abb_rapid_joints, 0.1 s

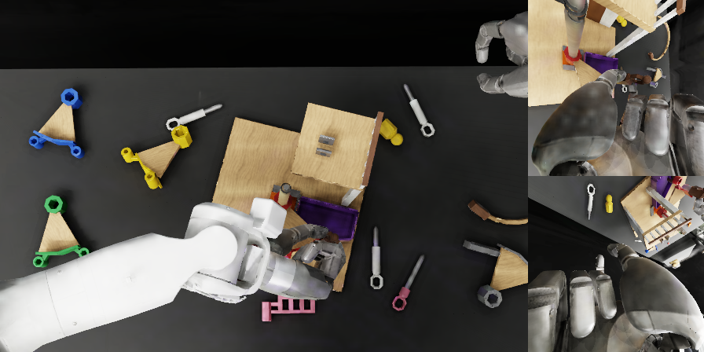R joints 101 -51 -16 70 -81 13 7, 583 -268 250, 1 26 -97, -100 6 0, 18, tips -47 -81 194, -43 -105 193, -26 -77 96, -8 -80 90, 10 -86 79. L joints 70 -40 -1 104 145 -35 20, 346 -64 152, 62 -60 -51, -70 -71 -2, 13, tips -44 84 190, -43 106 191, -25 79 99, -6 81 93, 14 87 84. Camera 260 33 1030, 20 0 -98, 2 -100 0
T_ROB_R: MoveAbsJ [101.0,-51.4,-15.8,70.2,-81.2,12.9,7.1], vmax, fine, tool0;
T_ROB_R: g_MoveTo 18.2;
T_ROB_R: Set_thumb [-46.7,-80.6,194.0];
T_ROB_R: Set_index [-43.0,-105.0,193.5];
T_ROB_R: Set_middle [-26.4,-77.1,95.7];
T_ROB_R: Set_ring [-8.3,-80.1,90.2];
T_ROB_R: Set_little [9.9,-86.2,79.1];
T_ROB_L: MoveAbsJ [69.9,-39.9,-1.4,104.0,144.8,-35.0,20.0], vmax, fine, tool0;
T_ROB_L: g_MoveTo 13.4;
T_ROB_L: Set_thumb [-43.6,84.3,190.3];
T_ROB_L: Set_index [-42.9,105.6,191.0];
T_ROB_L: Set_middle [-24.8,79.4,98.6];
T_ROB_L: Set_ring [-5.6,81.1,93.1];
T_ROB_L: Set_little [13.8,86.8,83.6];

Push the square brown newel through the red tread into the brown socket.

T_ROB_R: g_MoveTo 20.0;
T_ROB_R: Set_thumb [-46.4,-81.3,193.7];
T_ROB_R: Set_index [-42.9,-104.7,193.3];
T_ROB_R: Set_little [9.9,-86.3,79.0];
T_ROB_L: MoveAbsJ [67.7,-39.6,0.4,103.1,144.5,-36.0,20.2], vmax, fine, tool0;
T_ROB_L: g_MoveTo 0.0;
T_ROB_L: Set_thumb [-43.6,84.2,190.4];
T_ROB_L: Set_index [-42.9,105.5,191.0];
